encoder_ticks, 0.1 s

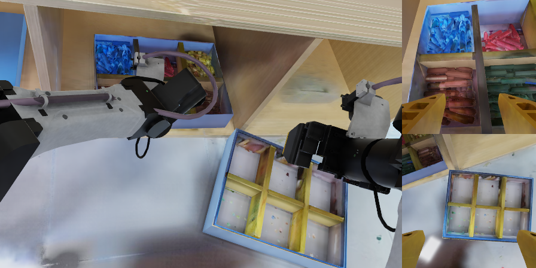R joints -12 77 99 -83 -5 -12, 277 -275 298, 49 -1 -87, 1 -100 2, 94. L joints -38 108 75 -27 -39 -45, 416 44 96, 69 27 -67, 33 -94 -4, 54. Camera 2 1 691, 52 -16 -84, 18 -94 29
1908,2923,3169,1101,1991,1912,94,1621,3282,2905,1738,1601,1532,54

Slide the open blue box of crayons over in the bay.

1908,2923,3169,1101,1991,1912,94,1616,3314,2950,1740,1572,1512,54
